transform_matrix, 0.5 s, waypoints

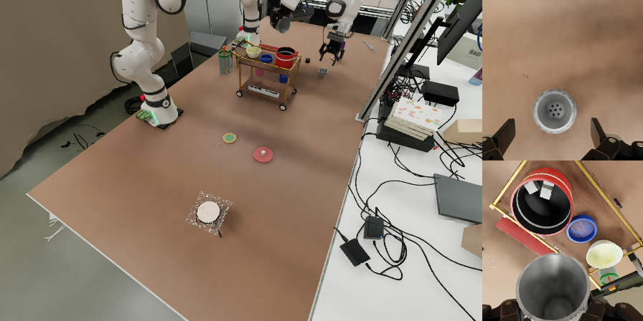R 444 -40 395, -40 37 -84, -66 -75 -2, 63. L 666 318 94, -8 -33 -94, -97 24 0, 87. Camera 825 -1088 780, -30 52 -80, 87 49 -1
right matrix: 0.632 -0.664 -0.400 0.444 -0.550 -0.748 0.372 -0.040 -0.546 -0.015 -0.838 0.395; gripper: 0.063
left matrix: -0.229 -0.970 -0.081 0.666 -0.914 0.243 -0.325 0.318 0.335 -0.001 -0.942 0.094; gripper: 0.087

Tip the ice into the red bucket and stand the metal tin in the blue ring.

right matrix: 0.718 -0.682 0.141 0.424 -0.672 -0.731 -0.120 -0.051 0.185 -0.009 -0.983 0.370; gripper: 0.022
left matrix: -0.231 -0.970 -0.081 0.666 -0.913 0.245 -0.326 0.318 0.336 -0.001 -0.942 0.094
